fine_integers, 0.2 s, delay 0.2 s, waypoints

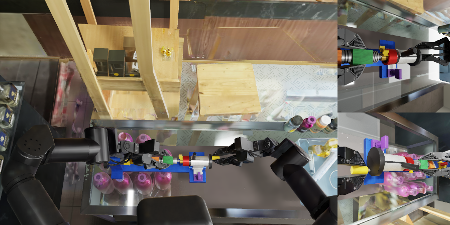R 379 -208 74, -1 71 -70, 100 1 0, 17. L 360 4 90, 1 -69 -72, -100 0 -1, 30. Camera 52 12 1342, 39 -1 -92, 2 -100 2
37919,-20784,7366,-17443,-17621,-7260,1701,35951,391,9017,17738,-17776,7277,2978

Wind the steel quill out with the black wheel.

36881,-20805,6621,-17428,-17633,-7201,0,35934,381,9012,17723,-17763,7333,0
